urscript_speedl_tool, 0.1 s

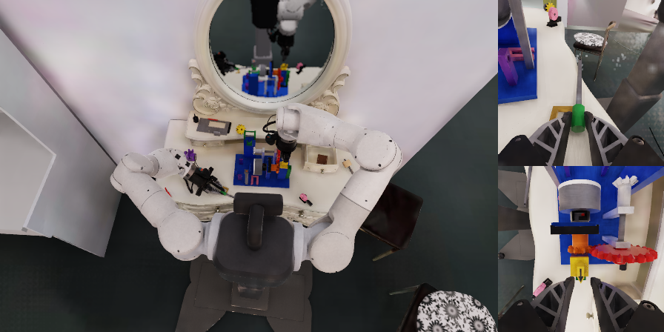R 156 1044 598, 0 100 -1, 7 1 100, 21. L -120 1227 518, 78 52 -35, -34 -13 -93, 14. Camera 1242, 1 88 47, 100 -1 0

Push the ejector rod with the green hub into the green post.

speedl(in_tool([-0.006, 0.018, -0.028, -0.10, -0.10, -0.28]), a=5) # right
rq_move(152) # right
speedl(in_tool([0.057, 0.005, -0.037, 0.00, 0.00, 0.00]), a=5) # left
rq_move(255) # left
